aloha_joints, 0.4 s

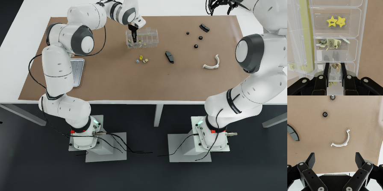R joints -1 -5 1 -99 -3 91 4, 520 -410 337, -6 -6 -100, -3 -100 6, 87. L joints -17 31 -17 -91 11 121 51, 611 93 56, -1 0 -100, -100 -8 1, 22. Camera -302 3 987, 43 2 -90, 1 -100 -2
[-0.301, 0.535, -0.294, -1.593, 0.185, 2.115, 0.896, 0.25, -0.015, -0.091, 0.014, -1.725, -0.051, 1.582, 0.064, 0.99]

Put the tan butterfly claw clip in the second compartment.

[-0.299, 0.524, -0.295, -1.618, 0.185, 2.136, 0.894, 0.00, -0.015, -0.091, 0.014, -1.725, -0.051, 1.582, 0.064, 1.00]
